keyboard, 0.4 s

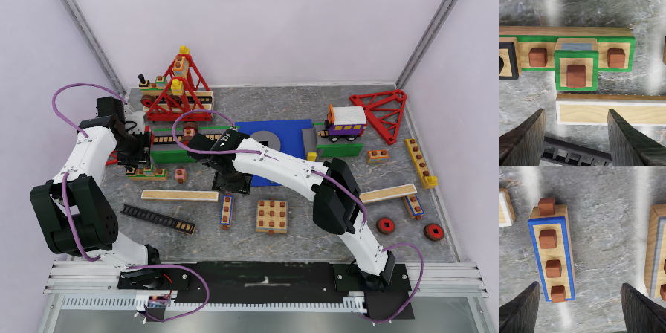R -71 743 337, 4 96 26, 98 1 -18, 53. L -362 741 434, 0 94 35, 100 1 -2, 39. Camera 850, -3 87 49, 100 3 0

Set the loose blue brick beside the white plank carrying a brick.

R> a13 f22 s1 k1 q2 L> x1
